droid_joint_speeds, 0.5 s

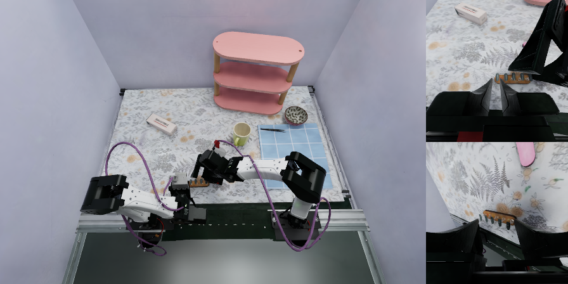R joints 64 101 59 -10 6 73, 178 92 48, 37 49 -79, -7 -83 -55, 88. L joints -92 73 28 -58 -70 -103, 142 169 65, 94 4 -34, 4 -100 -1, 18. Camera -177 29 949, 51 1 -86, 0 -100 -1

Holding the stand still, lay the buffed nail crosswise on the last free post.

[-0.01, 0.00, 0.00, -0.01, -0.02, 0.00, 0.04, -0.06, 0.04, 0.06, -0.19, 0.02, -0.17, 0.80]
